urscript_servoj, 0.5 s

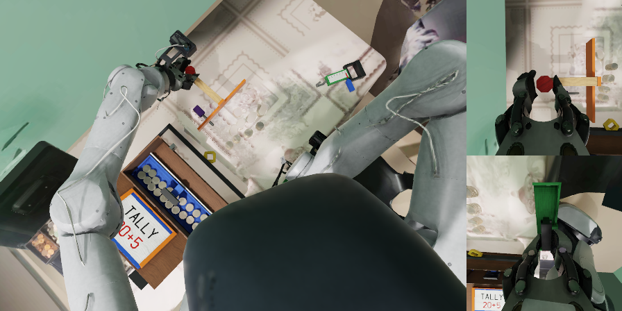R joints 28 -68 -64 -132 143 5 -47, 212 -193 110, 8 -12 -99, -83 -56 0, 18. L joints 12 -81 5 -36 20 -31 -21, 607 13 137, 33 -59 -74, -87 -49 0, 30. Camera 190 20 1054, 15 -5 -99, -32 -95 0
servoj([0.4926, -1.1885, -1.1247, -2.3103, 2.4991, 0.0857, -0.8194]) # right
rq_move(217) # right
servoj([0.2179, -1.4081, 0.0791, -0.6253, 0.3452, -0.5348, -0.3661]) # left
rq_move(191) # left

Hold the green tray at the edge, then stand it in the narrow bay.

servoj([0.3856, -1.1622, -1.1947, -2.3160, 2.4374, -0.0581, -0.8436]) # right
rq_move(255) # right
rq_move(255) # left
